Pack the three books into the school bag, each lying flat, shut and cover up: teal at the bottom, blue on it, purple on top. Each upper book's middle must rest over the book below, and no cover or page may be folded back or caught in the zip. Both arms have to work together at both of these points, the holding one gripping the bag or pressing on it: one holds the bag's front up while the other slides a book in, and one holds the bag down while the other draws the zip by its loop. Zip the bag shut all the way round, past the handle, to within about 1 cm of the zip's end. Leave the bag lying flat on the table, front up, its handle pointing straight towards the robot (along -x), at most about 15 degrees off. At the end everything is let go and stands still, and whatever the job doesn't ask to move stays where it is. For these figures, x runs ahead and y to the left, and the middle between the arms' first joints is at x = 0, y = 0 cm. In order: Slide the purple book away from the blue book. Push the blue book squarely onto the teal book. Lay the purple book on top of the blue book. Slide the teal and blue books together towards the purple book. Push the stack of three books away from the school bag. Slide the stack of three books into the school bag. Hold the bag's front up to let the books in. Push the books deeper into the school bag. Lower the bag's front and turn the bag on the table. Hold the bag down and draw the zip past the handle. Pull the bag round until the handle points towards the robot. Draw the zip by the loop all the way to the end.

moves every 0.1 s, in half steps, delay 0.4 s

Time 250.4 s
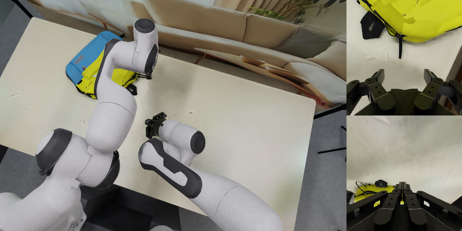C577 R474722298444574536447500415001e546610195 L474730364494600501503500600078e441638253

L449494404496556493500
L447502411496550493500
L449508420498544491500
L456512428498536491500
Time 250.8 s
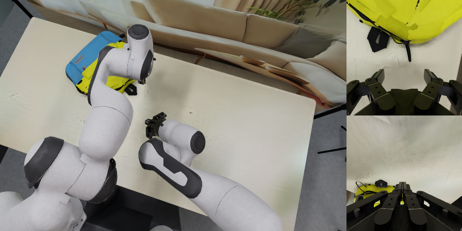C577 R474722298444574536447500415001e546610195 L470728357495600501528500596078e442628246

L469510441499526494500
L478510445499524494500
L485508451499522494500
L486510454499522494500
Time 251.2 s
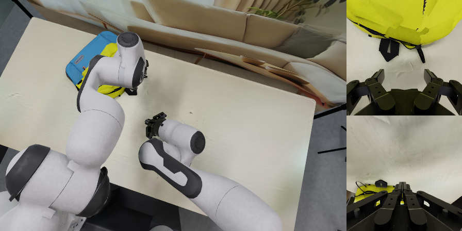C577 R474722298444574536447500415001e546610195 L462728349497600500548501588078e440620241

L486508456499520494500
L485508457499518494500
L487508458499518496500
L487508458501518496500
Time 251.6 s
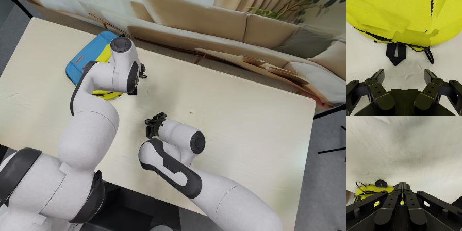C577 R474722298444574536447500415001e546610195 L458729345498600500556501583078e438616239

L493508461501516496500
L498506465501512494500
L502504467501510496500
L503504472501510496500
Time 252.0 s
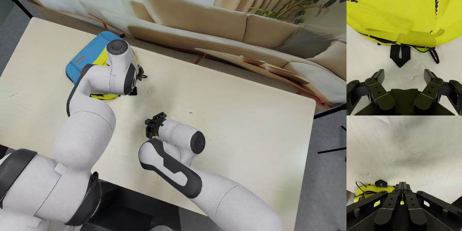C577 R474722298444574536447500415001e546610195 L456729343498600499560502580078e437614238

L503504472501510496500
L502504474501508496500
L502506474499508496500
L502504474499508496500
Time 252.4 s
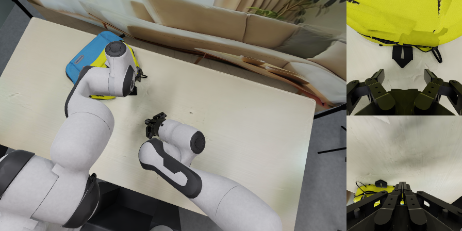C577 R474722298444574536447500415001e546610195 L455730342498600500562501578078e436613238

L502504474499508496500
L502504474499508496500
L502504474499508496500
L502504474499508496500
L502504476501506496500
L500502482
L498502489
L499500494
hold
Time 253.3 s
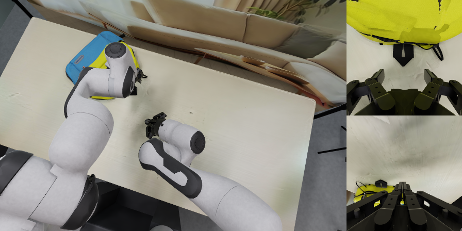C577 R474722298444574536447500415001e546610195 L455730340499600499564501577078e436612237

hold
hold
hold
L489518512
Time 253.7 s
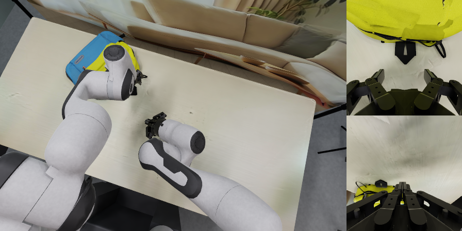C577 R474722298444574536447500415001e546610195 L455730339500600500565500576078e435611236

L478534522
L472548530
L471556536
L480550532
L491546529
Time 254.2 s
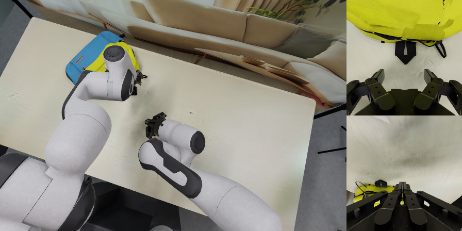C577 R474722298444574536447500415001e546610195 L455730339500600500565500576078e435611237

L502542527
L508534527
L510534525
L510534525
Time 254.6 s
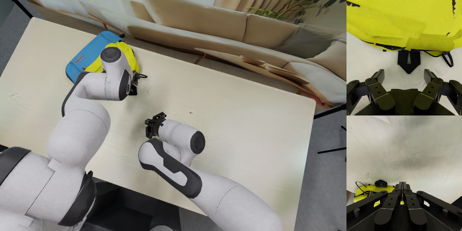C577 R474722298444574536447500415001e546610195 L450735340499600500566501576078e435612239

L510534525
L509536525
L509536525
L509538525
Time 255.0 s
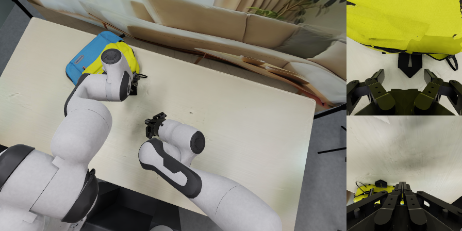C577 R474722298444574536447500415001e546610195 L449739340499600500566501575078e435614241

L509532525
L509526525
L509520525
L509516525
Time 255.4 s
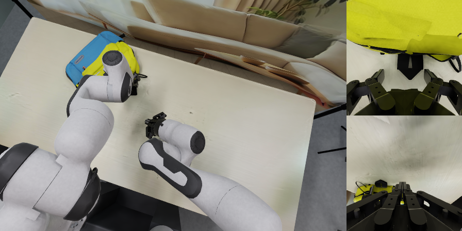C577 R474722298444574536447500415001e546610195 L449741340499600500566501575078e436616242

L507514522
L505512515
L504506507
L504502501
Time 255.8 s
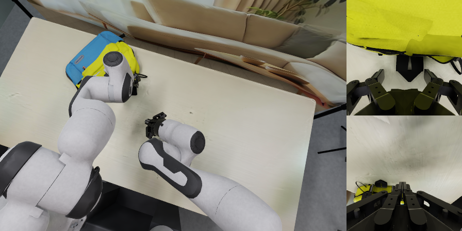C577 R474722298444574536447500415001e546610195 L450743341499600500565500576078e437617242

L504498499
L503498497
L503498497
L503498497
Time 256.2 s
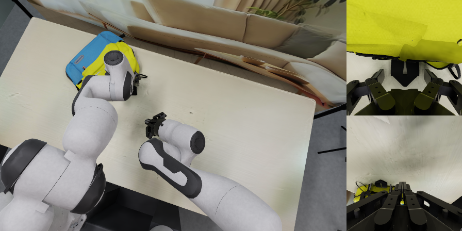C577 R474722298444574536447500415001e546610195 L450745344500600501565500576078e437620244

L503498497
L503498497
L501498496
L501498496
L501498496
L501498496498500500460
L501498496498500500460
L501498496498500500460
L501498496498500500460
L501498496498500500460
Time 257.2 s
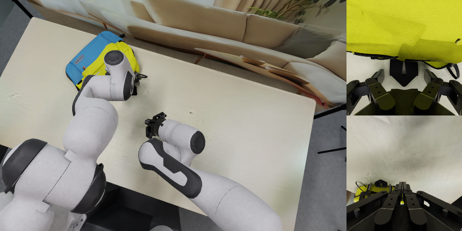C577 R474722298444574536447500415001e546610195 L450745344500600501565499576077e438620244

L501500496498500500460
L501500496498500500460
L501500496498500500460
L501500496
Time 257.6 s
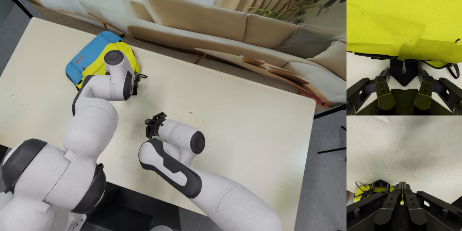C577 R474722298444574536447500415001e546610195 L451745344500600501565499576055e438620244

L501500496
L501500496
L501500496
L501500496
L501500496
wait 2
L499490496
L498482493
L488476481500508500490
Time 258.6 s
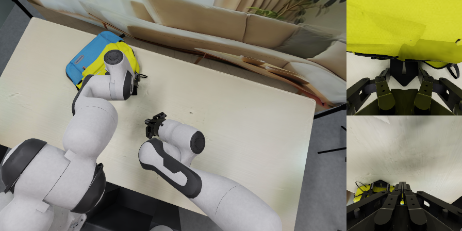C577 R474722298444574536447500415001e546610195 L451745344500600500565500576055e437620244

L481472469500516500490
L467468449500528500490
L457466432500536500490
L448468424502540500490
L443470421506542501490
L438470424508544502490
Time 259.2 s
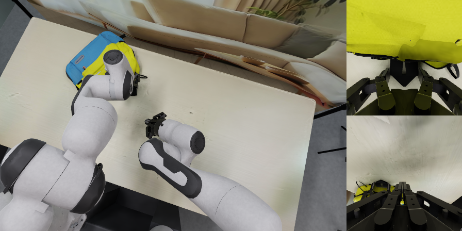C577 R474722298444574536447500415001e546610195 L450745343501600499567500574055e437619244

L436472425508546502490
L435472429508546502490
L436472433508546500490
L435474437508546500490
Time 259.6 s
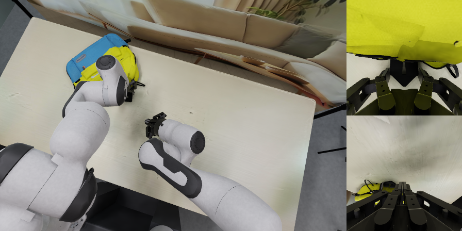C577 R474722298444574536447500415001e546610195 L444744334501600496579501562055e434613241

L436474442508546500490
L437474446508548500490
L436474450509548498490
L435476456509548498490
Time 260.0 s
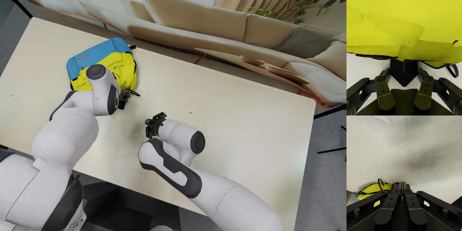C577 R474722298444574536447500415001e546610195 L436744325500600496589502545055e429606238

L434476459509548498490
L435476464509548498490
L438478467507548498490
L443480470507546498490
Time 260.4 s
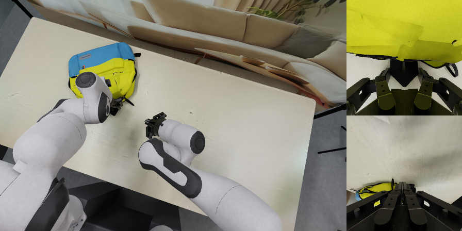C577 R474722298444574536447500415001e546610195 L427743318499600496597502526055e423601235

L450482476509544496490
L461484482509536496490
L469488484509534498490
L476490488509530498490
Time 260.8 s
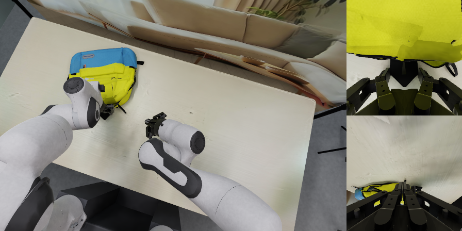C577 R474722298444574536447500415001e546610195 L417743313499600496600501506055e418598235

L480492489509528498490
L482494490508526500490
L486500489506522499490
L490504489506516499490
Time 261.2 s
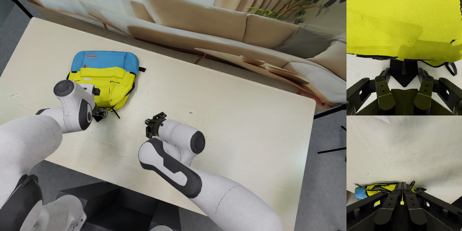C577 R474722298444574536447500415001e546610195 L411743311500600496600500492055e413596235

L492510490506512499490
L494508490506510501490
L494508490506510501490
L494506490506510501490
